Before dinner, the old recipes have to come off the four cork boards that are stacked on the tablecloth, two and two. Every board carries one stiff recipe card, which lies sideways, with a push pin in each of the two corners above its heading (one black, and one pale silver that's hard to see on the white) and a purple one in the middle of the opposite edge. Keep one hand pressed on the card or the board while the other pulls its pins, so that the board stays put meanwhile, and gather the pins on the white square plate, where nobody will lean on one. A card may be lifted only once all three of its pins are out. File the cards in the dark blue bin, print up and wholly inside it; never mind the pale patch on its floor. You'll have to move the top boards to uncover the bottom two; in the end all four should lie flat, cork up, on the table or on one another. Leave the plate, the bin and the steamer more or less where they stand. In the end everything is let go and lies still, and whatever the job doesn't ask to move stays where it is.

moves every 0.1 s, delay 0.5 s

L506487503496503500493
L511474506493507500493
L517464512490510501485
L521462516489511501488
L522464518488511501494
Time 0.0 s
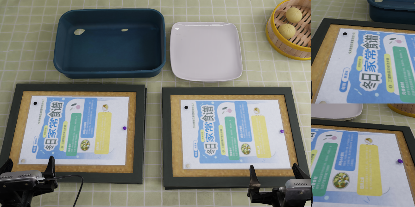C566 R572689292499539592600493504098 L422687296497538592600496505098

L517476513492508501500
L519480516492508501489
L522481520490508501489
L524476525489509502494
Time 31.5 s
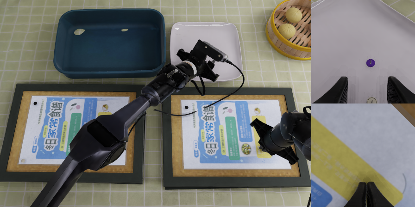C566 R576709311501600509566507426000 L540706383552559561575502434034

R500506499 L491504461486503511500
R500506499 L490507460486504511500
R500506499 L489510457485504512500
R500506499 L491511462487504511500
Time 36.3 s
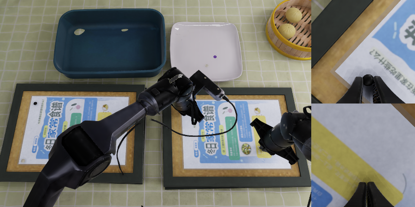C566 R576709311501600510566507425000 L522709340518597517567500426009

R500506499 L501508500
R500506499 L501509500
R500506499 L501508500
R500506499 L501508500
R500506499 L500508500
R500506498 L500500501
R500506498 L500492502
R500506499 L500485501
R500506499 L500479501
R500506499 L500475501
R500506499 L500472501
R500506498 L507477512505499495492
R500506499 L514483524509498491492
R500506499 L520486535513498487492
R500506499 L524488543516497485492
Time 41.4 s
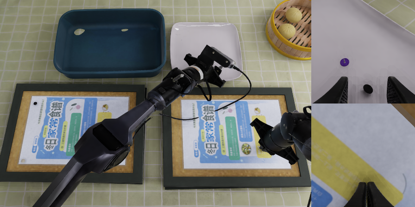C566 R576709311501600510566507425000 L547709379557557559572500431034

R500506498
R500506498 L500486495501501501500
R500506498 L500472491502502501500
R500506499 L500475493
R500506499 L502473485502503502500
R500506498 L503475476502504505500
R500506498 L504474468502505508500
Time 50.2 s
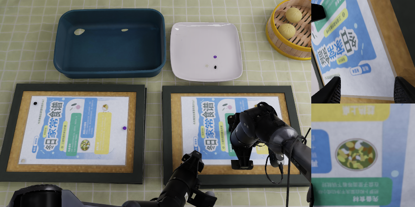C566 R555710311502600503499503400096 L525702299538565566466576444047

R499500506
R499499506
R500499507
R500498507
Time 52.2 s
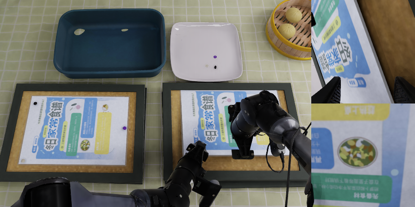C566 R555705316502600503499503400096 L529703306537565566464576446047

R500490504 L506498509498499498500
R500492503 L504498506498499498500
R500495501 L503498503498499498500
R499497501 L503499502498499498500
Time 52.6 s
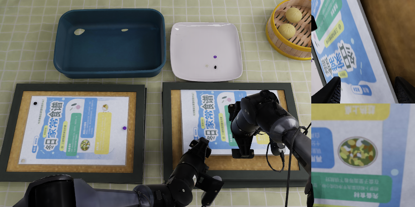C566 R555704316502600504499504400096 L531703309538565566464576446047

L503499502499499497500
L503499502499499497500
L502499501
L502499501
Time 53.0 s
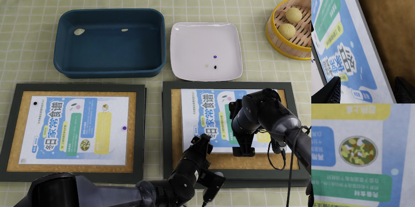C566 R555702317501600504500504400096 L531703311537565566464576446047

L501498501
hold
hold
hold
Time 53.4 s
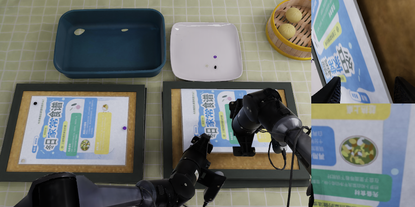C566 R555702317501600505500505400096 L532703311538565566465576445047

R503495490
R506489479
R517487471501500501460
R527491464501500500460
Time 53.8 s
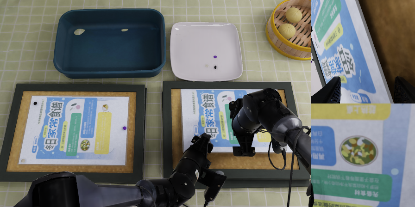C566 R555702317501600505500505400096 L532703311538565566466576444047

R529495467500499499472
R533500471503498498480 L499496500500499498493
R538503475505498498486 L498491500500499496493
R539505478507498498493 L498489500501499495500
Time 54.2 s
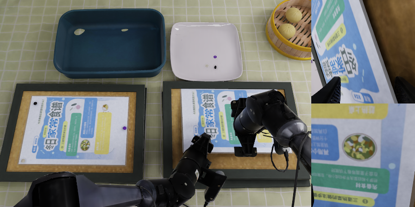C566 R556697315499600510499510400082 L532703311538565566466576445047

R539506479509498496486 L497485500501498494486
R538507477510498495487 L496483500501498493487
R535508477509498494493 L496483500501497492493
R531510476508498493491 L496480502501497490486
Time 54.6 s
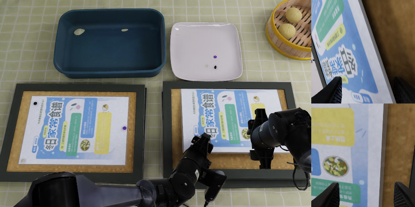C566 R566694306500599515499515401043 L532702311539564566468577444041

R526510478507498493491 L496479503501497490487
R519509482505498494495 L496482503501497492493
R510508489502498496500 L496483504501497492491
R503507494 L496485504501498493491
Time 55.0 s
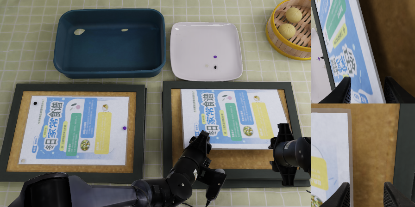C566 R579695299504596527501527404029 L532697311542561567475579444029

R500506496 L496485505501498493500
R500506496 L497488504501498495500
R500506496 L498491503501498496495
R500506496 L497492503501499496495
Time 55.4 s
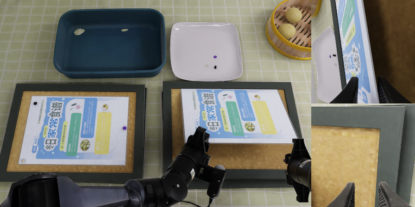C566 R586696294511593535504534406020 L532691312546556569485582444011

R500505497 L497491504501499496500
R500503498 L497494504501499497500
L497496503
L497498502500500499499
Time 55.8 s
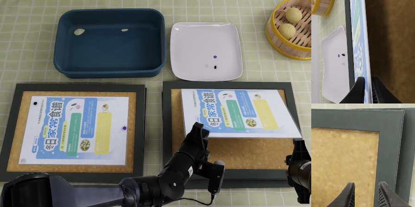C566 R586696294511593535505535406020 L532687314549552570492583444003

L498499500
L498499499
L498500499
L498500499
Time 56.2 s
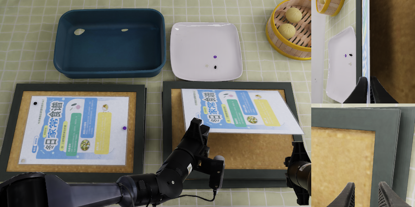C566 R586697293510593534505534406020 L532683315550548572497584445001

L498500499
L498500499
hold
hold
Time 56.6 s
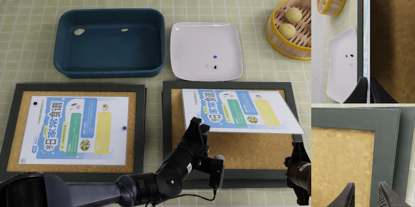C566 R586697293511593534505534406020 L532683316551548572498584445001

hold
hold
L494489499
L489477497
L472466497500499500500
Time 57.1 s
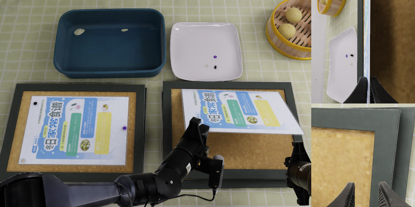C566 R586697293511593534505534406020 L531683315551548572498584445001

L456460497
L452466497
L455472496
L460478495
L473486496
L477487509500500499500
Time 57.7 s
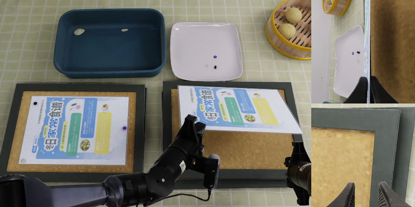C566 R586697293511593534505534406020 L524673315551548572497584446001

L478487521
L476486528502500498500
L480488533
L485491537502500498500
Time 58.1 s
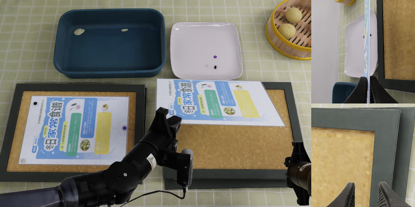C566 R586697293511593534505534406020 L510664314550547573498584446001

L488493540503500498500
L495493530502500498500
L493496529502500499500
L489496532503501499500
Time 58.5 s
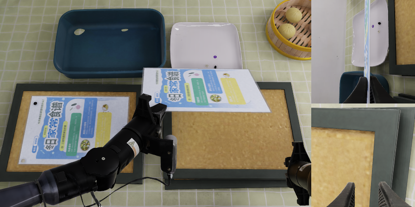C566 R586697293511593534505534406020 L502661323549546574500585448001

L484496538503501499500
L489497529
L487498528502500500500
L483499530
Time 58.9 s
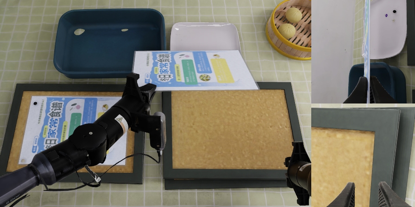C566 R586697293511593534505534406020 L497659334549543576501586450001

L478499535502500500500
L484499527
L482499525502501500500
L479501525502501501500
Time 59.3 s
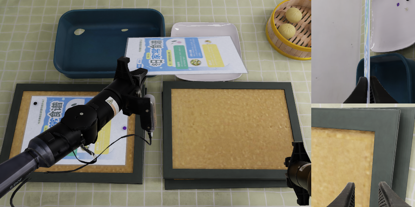C566 R586697293511593534505534406020 L492659344549542577502587452001

L473502529
L480501523
L478502522502501500500
L475503522
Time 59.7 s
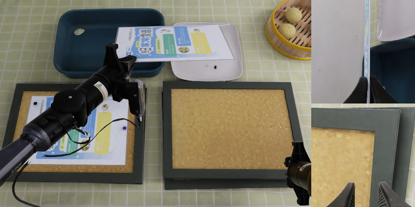C566 R586697293511593534505534406020 L484660354547541578502588452001

L469504524
L476502519
L475502517501500499500
L472504517
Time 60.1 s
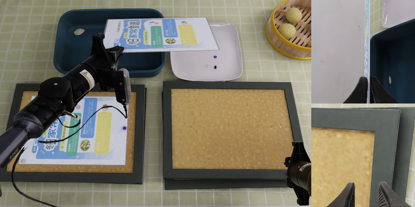C566 R586697293511593534505534406020 L476661361547541578501588453001

L466506519
L473504515
L473505512501500500500
L472504511
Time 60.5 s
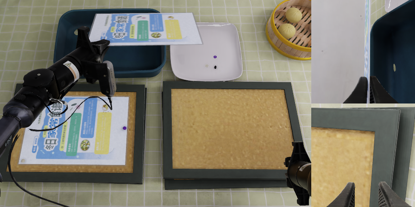C566 R586697293511593534505534406020 L466663368546541579501589454001

L471505511
L473504511
L483502508
L488501506
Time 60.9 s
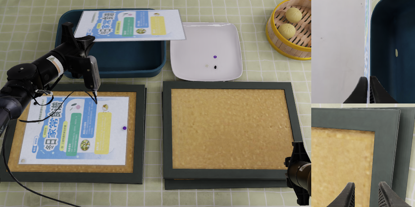C566 R586697293511593534505534406020 L455666372546541579500589454001

L489501505
L489501505500501499500
L490501505
L491500505
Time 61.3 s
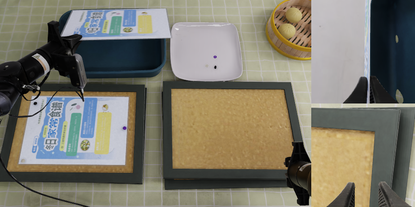C566 R586697293511593534505534406020 L446668375545541579501589454001

L492500505
L492500505
L493500504
L495499504
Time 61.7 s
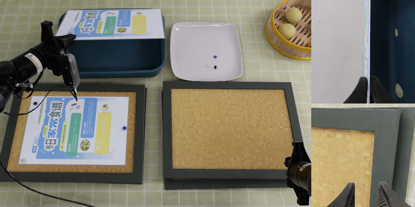C566 R586697293511593534505534406020 L442669375546541579500589454001

L498499504
L500498504
L501498504
L501498504
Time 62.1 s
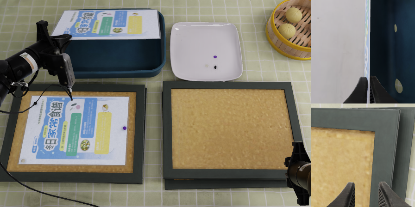C566 R586697293511593534505534406020 L439670376546541579500589454001

L501498504
L500499503
L500499502
hold
hold
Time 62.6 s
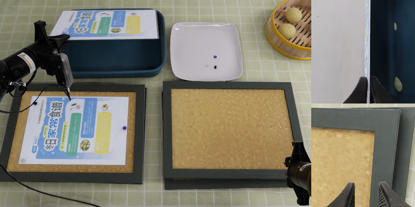C566 R586697293511593534505534406020 L439670376546541579500589454001

hold
L499508504499499499499
L499517507497499498500
L499525508496499499500
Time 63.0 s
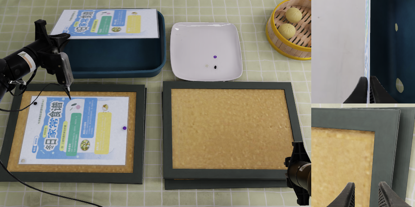C566 R586697293511593534505534406020 L439670377547541579500589454001

L500529508496499500499
L500526507
L500524507498500501499
L500522506497500501500
L501522506497500501499
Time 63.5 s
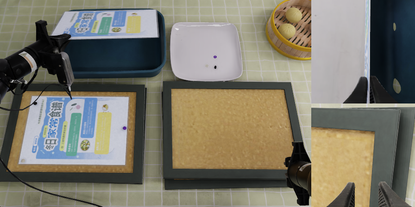C566 R586697293511593534505534406020 L439674378547542578502587451001

L501514504
L501507502
L502503501500500501514
L502503500500500501509
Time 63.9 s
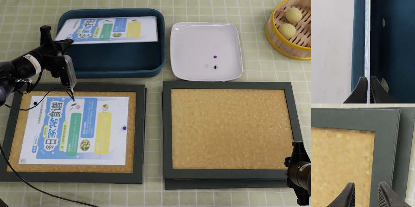C566 R586697293511593534505534406020 L438682380547545576503585448001

L502506499499500502511
L502510497498500502505
L502513495497500502511
L503516494497500503508
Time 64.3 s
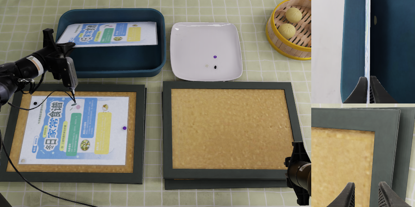C566 R586697293511593534505534406020 L438686381547546575503584447004

L503519493496500503512
L503521492496500503508
L503516486496500502505
L503512480497500502500
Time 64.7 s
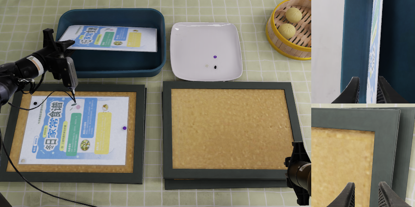C566 R586697293511593534505534406020 L438687381546546575502584446018

L503507475
L503500475
L502497478
L502490477
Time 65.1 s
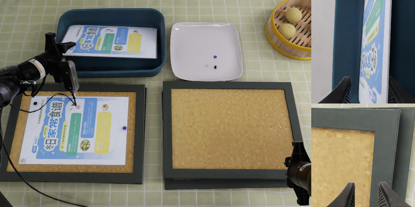C566 R586697293511593534505534406020 L438691379546549574501583444029

L502483475502500501500
L502485482
L501492489
L501498494
